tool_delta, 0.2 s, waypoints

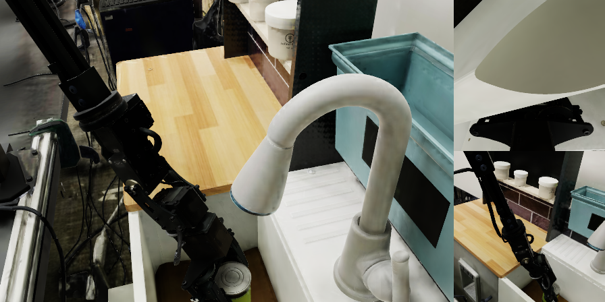R -21 406 274, 46 87 -18, 34 1 94, 41. Camera 484, -3 62 79, 100 5 0

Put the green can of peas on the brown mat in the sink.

R501501505500499499493
